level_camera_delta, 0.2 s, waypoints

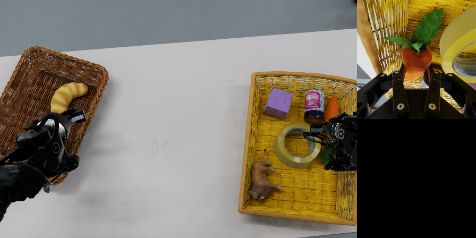R 405 1127 403, 12 91 39, -99 13 0, 46. L -294 1064 417, -8 79 61, -96 11 -27, 60. Camera 1167, 0 94 35, 100 0 0

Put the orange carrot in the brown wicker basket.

R497485495499500500455 L528476489500525510501
